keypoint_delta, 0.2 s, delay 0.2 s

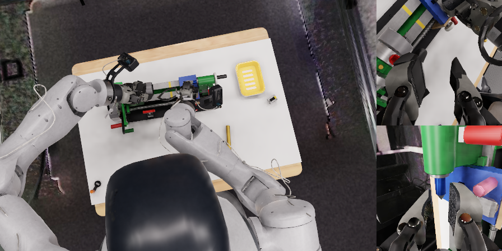R 12 1232 328, 16 67 72, 10 72 -69, 19. L -133 1152 275, 70 70 16, 65 -54 -53, 24. Camera 1361, 0 99 15, 100 0 0

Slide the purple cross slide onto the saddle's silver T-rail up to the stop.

R499496497500502498499496505 L494507458483523489473519497
